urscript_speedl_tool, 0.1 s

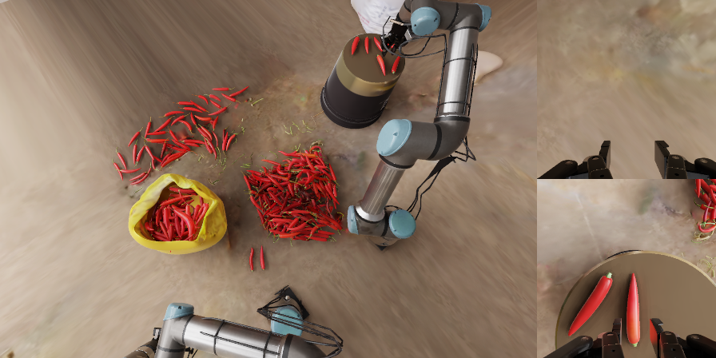R 500 913 851, 0 100 1, -98 0 -18, 33. L -374 1111 -263, 0 100 0, -4 0 -100, 49. Camera 1328, 0 95 31, 100 0 0

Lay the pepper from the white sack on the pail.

speedl(in_tool([0.002, 0.000, -0.014, 0.00, 0.00, 0.00]), a=5) # right
rq_move(158) # right
speedl(in_tool([0.000, 0.000, 0.000, 0.00, 0.00, 0.00]), a=5) # left
rq_move(111) # left
